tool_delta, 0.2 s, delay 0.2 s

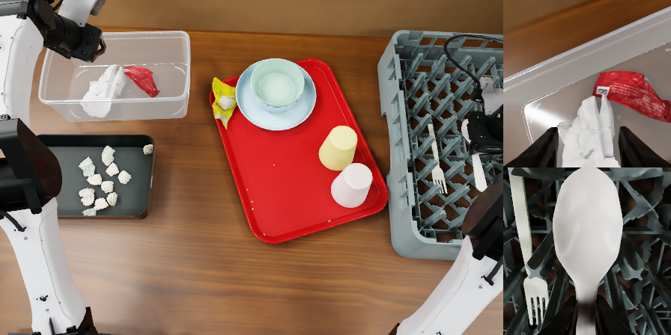R 438 715 355, 0 100 1, 100 0 -7, 13. L -331 665 575, 13 85 51, 93 8 -36, 40. Camera 817, 0 91 41, 100 0 0

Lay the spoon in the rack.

R498499520501499499495 L500500500500500500501
